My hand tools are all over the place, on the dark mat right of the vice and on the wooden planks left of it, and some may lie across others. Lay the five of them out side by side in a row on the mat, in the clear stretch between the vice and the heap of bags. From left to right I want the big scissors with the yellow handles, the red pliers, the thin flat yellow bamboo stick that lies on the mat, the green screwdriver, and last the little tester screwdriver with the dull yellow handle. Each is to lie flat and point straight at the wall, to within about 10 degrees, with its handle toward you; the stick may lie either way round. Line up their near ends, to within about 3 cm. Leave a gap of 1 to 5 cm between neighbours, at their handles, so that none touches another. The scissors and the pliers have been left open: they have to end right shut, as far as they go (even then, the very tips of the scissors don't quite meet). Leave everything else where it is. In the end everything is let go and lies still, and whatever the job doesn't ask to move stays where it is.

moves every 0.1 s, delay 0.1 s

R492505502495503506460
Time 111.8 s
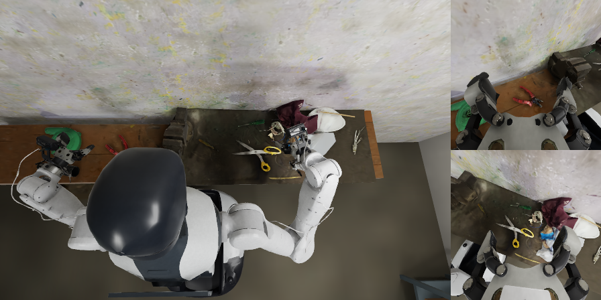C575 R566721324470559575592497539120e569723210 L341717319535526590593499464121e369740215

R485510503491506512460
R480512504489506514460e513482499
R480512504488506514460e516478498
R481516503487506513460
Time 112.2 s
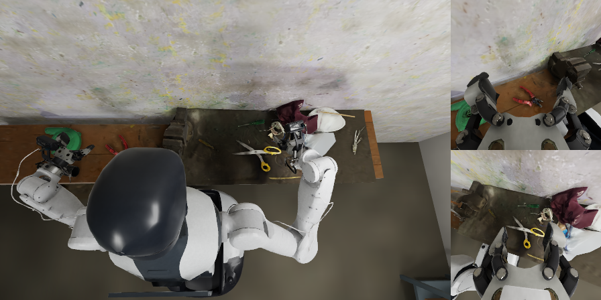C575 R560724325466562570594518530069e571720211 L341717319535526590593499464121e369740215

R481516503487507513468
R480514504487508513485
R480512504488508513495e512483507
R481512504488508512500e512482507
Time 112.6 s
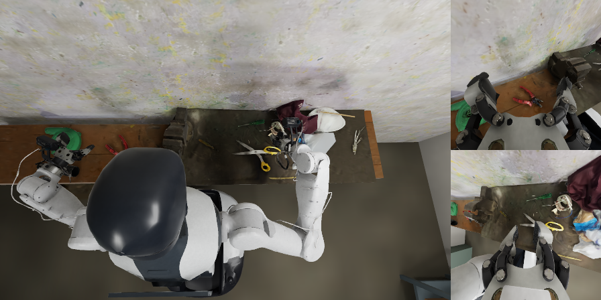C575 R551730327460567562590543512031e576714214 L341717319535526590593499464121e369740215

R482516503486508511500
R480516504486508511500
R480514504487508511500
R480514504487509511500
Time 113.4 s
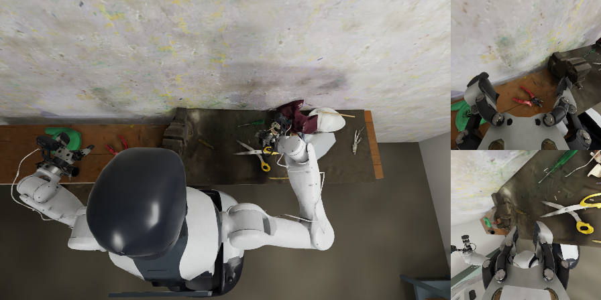C575 R535743329451575545569565466031e581707225 L341717319535526590593499464121e369740215

R479514504486510508500
R478515505486510508500
R478515506486511507500e500500521
R476515506487512506500e501496522
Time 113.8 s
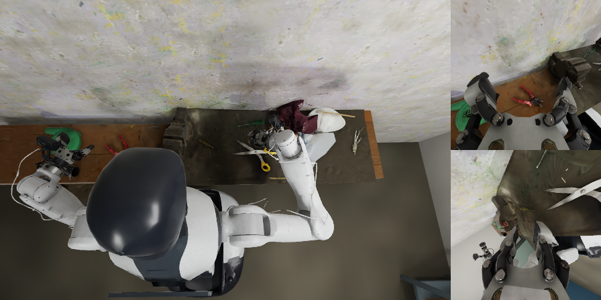C575 R526749331449578537553562443031e582706233 L341717319535526590593499464121e369740215

R478516504486511505500
R477517504486511505500
R479518505486512503500
R477519504486513502500e499489529
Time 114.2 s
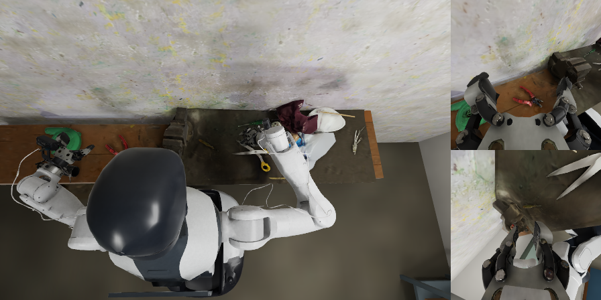C575 R516757332448581529537551423031e582703243 L341717319535526590593499464121e369740215

R477518505486513501500
R475518506487513500500
R471519505487513501500
R470521504488514500500
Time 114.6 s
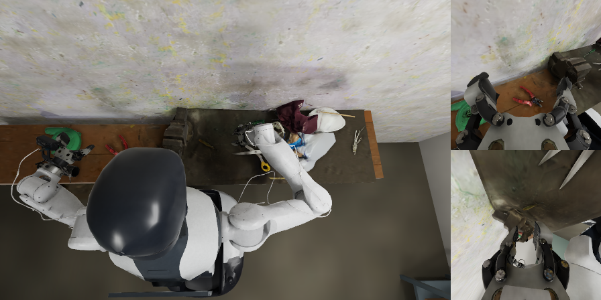C575 R506765333453585522519534408031e579705253 L341717319535526590593499464121e369740215

R470522503488514499500
R470522502488514499500e482512527
R471522503489514498500e480510527
R473522503490513496500
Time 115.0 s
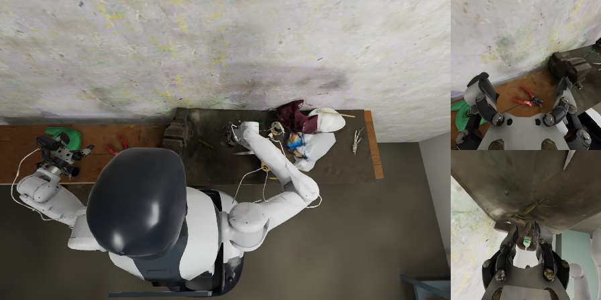C575 R495775334460590517498518402031e571712263 L341717319535526590593499464121e369740215

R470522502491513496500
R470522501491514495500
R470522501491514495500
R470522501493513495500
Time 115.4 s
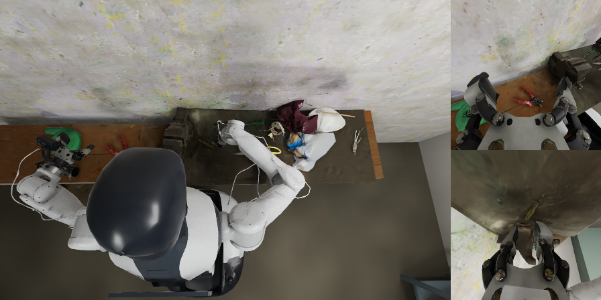C575 R485782335468594513481508402031e561718271 L341717319535526590593499464121e369740215

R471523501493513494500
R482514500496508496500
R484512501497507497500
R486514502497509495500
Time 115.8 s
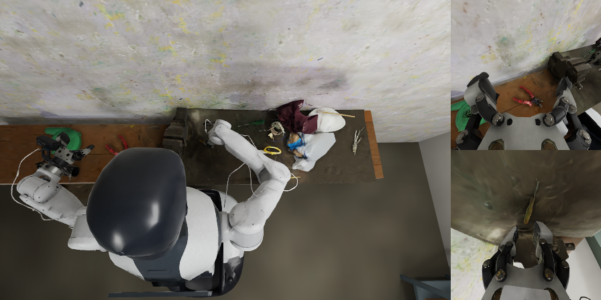C575 R476790335477597511464502407031e549723277 L341717319535526590593499464121e369740215

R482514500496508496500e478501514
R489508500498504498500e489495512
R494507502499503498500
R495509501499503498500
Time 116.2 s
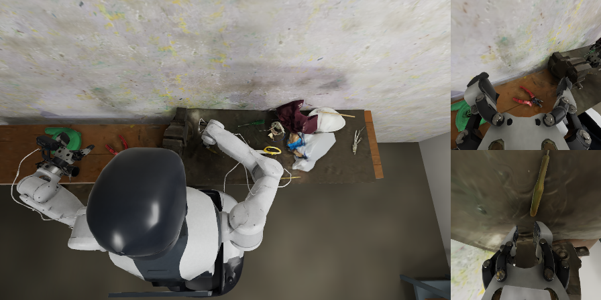C575 R471794335482598509457500410031e543724280 L341717319535526590593499464121e369740215

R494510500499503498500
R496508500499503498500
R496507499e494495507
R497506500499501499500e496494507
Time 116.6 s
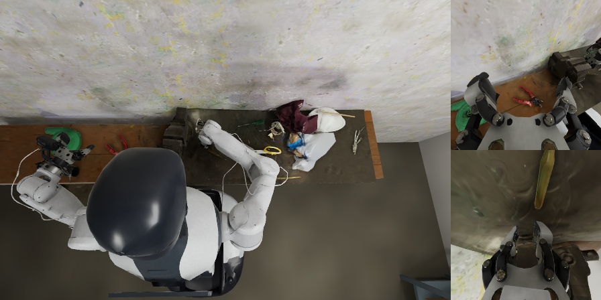C575 R468797335484598508453500412031e540724282 L341717319535526590593499464121e369740215

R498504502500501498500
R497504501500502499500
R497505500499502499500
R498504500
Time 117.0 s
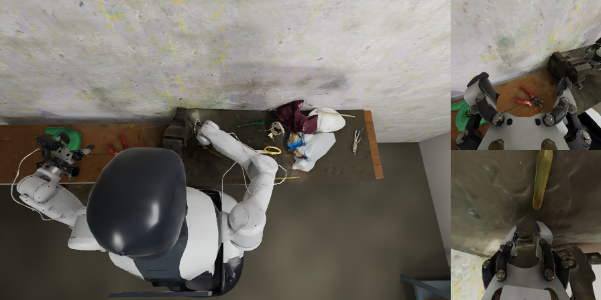C575 R467799336486599508451500413031e538723284 L341717319535526590593499464121e369740215

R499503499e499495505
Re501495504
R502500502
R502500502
